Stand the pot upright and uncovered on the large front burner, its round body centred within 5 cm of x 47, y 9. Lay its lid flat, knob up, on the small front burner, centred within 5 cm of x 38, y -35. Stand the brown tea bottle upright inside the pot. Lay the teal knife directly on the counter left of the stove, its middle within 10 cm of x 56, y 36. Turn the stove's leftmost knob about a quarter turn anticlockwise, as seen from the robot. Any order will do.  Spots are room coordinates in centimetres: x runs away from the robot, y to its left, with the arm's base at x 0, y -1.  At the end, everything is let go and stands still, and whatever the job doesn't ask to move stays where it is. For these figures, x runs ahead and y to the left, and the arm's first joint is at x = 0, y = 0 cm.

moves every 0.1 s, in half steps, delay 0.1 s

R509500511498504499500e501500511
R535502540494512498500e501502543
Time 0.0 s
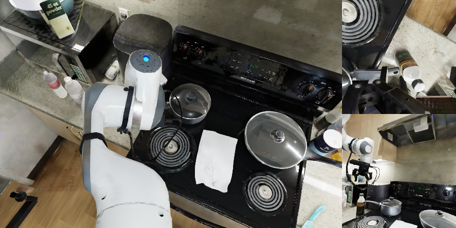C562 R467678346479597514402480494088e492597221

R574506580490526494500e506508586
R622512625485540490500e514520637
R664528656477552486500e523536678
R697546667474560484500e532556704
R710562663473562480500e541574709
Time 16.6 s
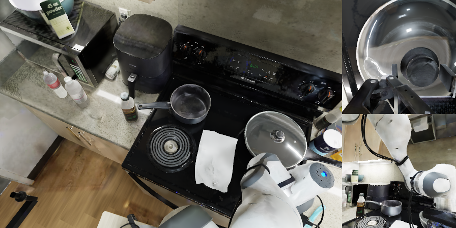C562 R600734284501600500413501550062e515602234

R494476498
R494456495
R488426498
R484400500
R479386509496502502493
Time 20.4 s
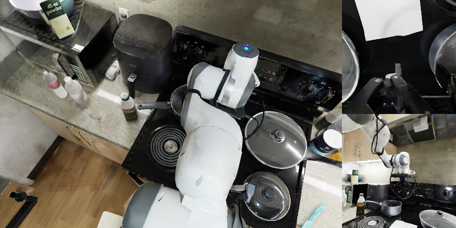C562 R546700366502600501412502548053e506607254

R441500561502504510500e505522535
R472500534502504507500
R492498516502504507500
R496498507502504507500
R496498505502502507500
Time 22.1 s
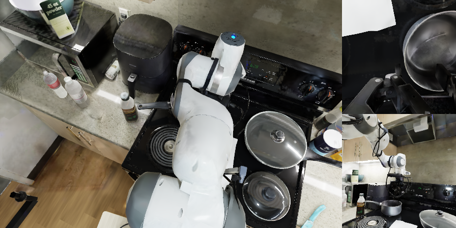C562 R540700372498600502413497549053e507610259

R510580501500500500492
R512600502501500498492
R509590502504498498494
R507582501
R506570499
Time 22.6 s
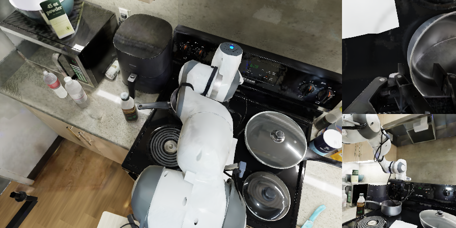C562 R542715372497600499413498549045e509613263

R503546500
R501542498
R500540500
R500542500
R500536500
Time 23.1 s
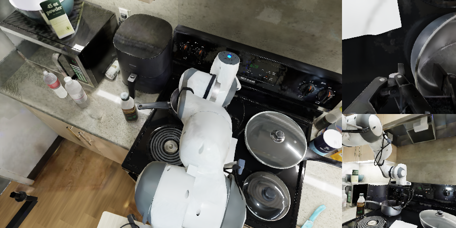C562 R542723372497600499413498549045e510615265

R500532500
R500526500
R500524500
R500524500
R498524499
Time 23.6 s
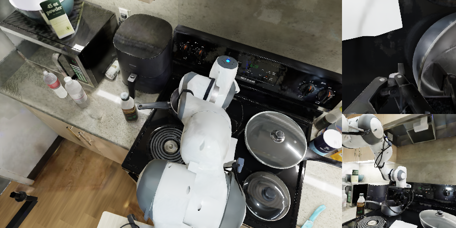C562 R542728372497600499413498549045e510617267

R498526499
R498520499
R498514499
R500508500
R500506500
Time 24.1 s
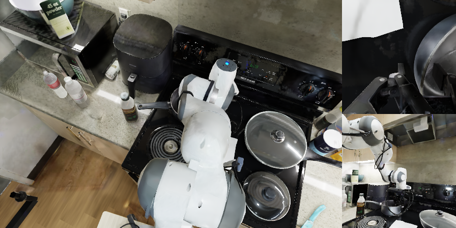C562 R542730372497600500413498549045e510617267

R498504499
R498500496
R497498495
R497494495
R497492495
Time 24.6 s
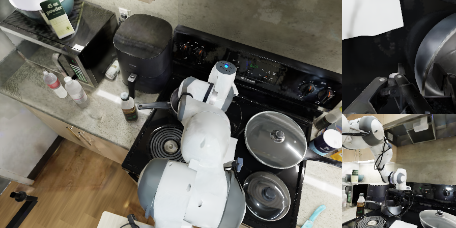C562 R542732373498600502413497548045e510617267

R498492496
R497494497
R498498499
hold
hold
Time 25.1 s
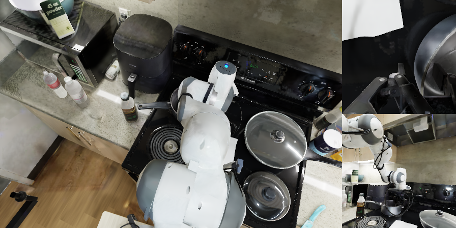C562 R542731372498600502413497548045e510616266

hold
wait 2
R502500501498502499460
R502500501498502499460
R502500501498502499460
R503500500498502499466
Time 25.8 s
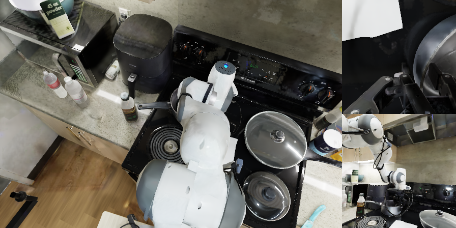C562 R542731372498600502412497548025e510616266

R503500500498502499475
R503500500498502499484
R503500500498500499491
R503502500498500499493
R503502500500500500493
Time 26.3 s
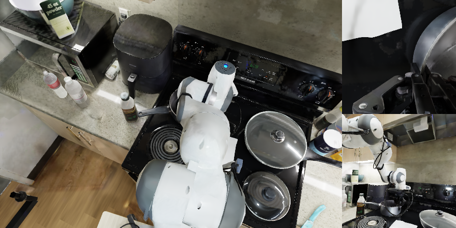C562 R542731372498600502413497549007e510616266

R503502500500500500493
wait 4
R501476498500500503493
R503450497502502507493
R499430492504502511493
R494414485505502512493
R483422467507496511493
R472432453505490509493
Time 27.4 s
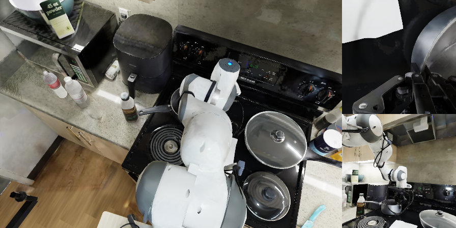C562 R543724370495600502414495550007e509613263

R455452429506484508493
R445468410505482507493
R445474413505482507493
R444476411506482505493
R444478414510482503493
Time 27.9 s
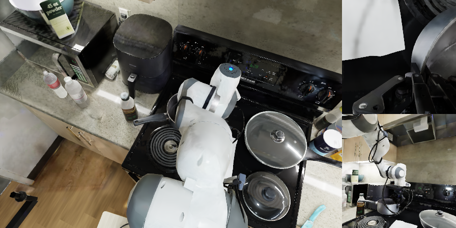C562 R537723358493600499410494543007e506608255

R444478411510482503493
R442480407510482503493
R443480406512482502493
R445480413512484502493
R449480418512484502493
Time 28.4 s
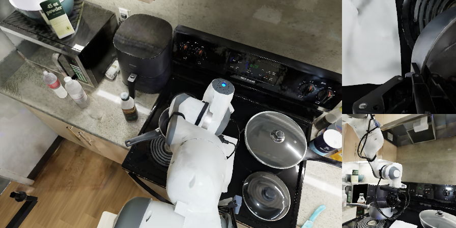C562 R529724340492600498406493533007e502602243

R452480423512486502493
R464480446512488502493
R469492459513490500493
R475500471513492500493
R475504479510492501493
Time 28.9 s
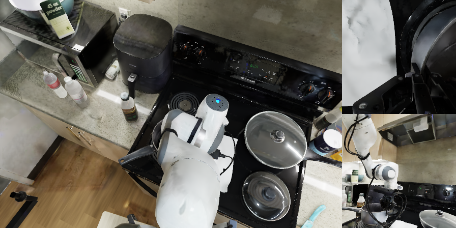C562 R524726330491600498404492528007e499599235

R481508489510494501493
R484506500510496501493
R488504505510496501493
R489502509510498501493
R488498514510498501493
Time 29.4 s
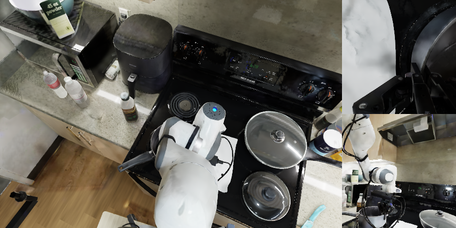C562 R523730327492600498404492527007e499599234

R490500515510498501493
R489504517509496502493
R490508515507496501493
R490508515507496501493
R490508512507498501493
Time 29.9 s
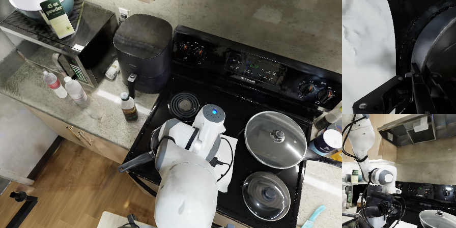C562 R523731328492600500404492526007e499599235

R490506512506498502493
R490506512
R490506512
R490506512
R492504509
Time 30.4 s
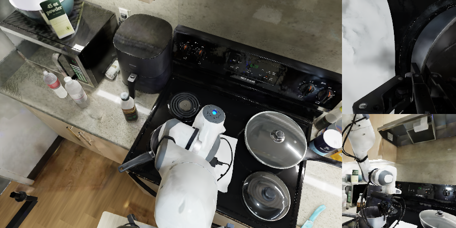C562 R523732328491600501404491526007e499599235

R495502506
hold
hold
hold
R499502502501500498530
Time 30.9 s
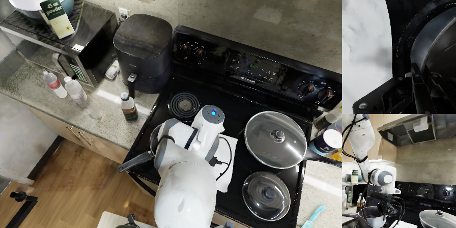C562 R522732329491600502404490525007e499599235

R500502500501500498530
R500502500501500498529
R503500497498500499520
R505498497498500499511
R505496497
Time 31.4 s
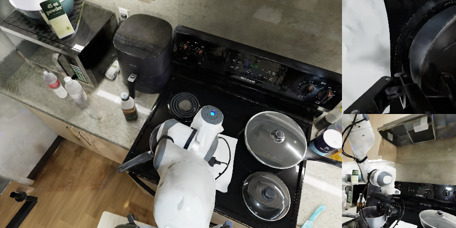C562 R521732329491600503404490525036e499599235

R505496497
R505496497
R505496497
R503496497
R503496497
R503496497
R501496498
R501468498
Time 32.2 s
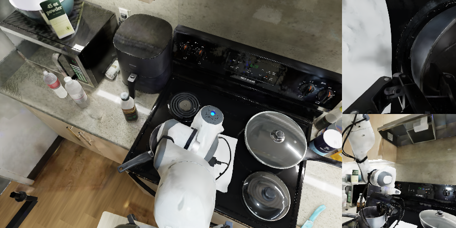C562 R522732329491600503403491525036e498599234

R501440498
R502400504499502502508
R501368508500502500508
R503370513500502500509
R501386514
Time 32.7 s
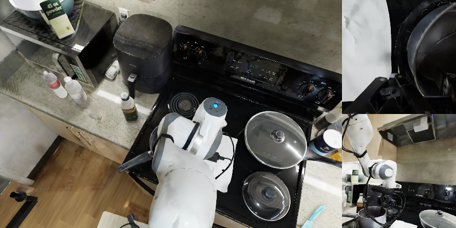C562 R523717331492600503403491525044e497598229

R501430508
R500466503
R500492500
hold
hold
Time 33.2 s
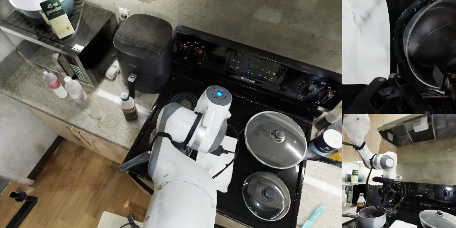C562 R523708332492600503403491525046e495597224

hold
hold
R499502504
R499502504
R499502504
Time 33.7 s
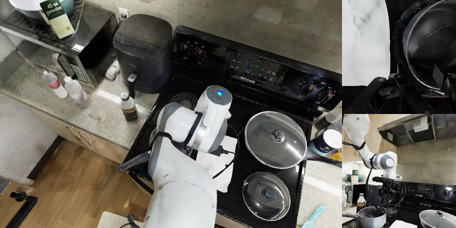C562 R523708332492600503404491525046e495597224

R499502504
hold
hold
hold
hold
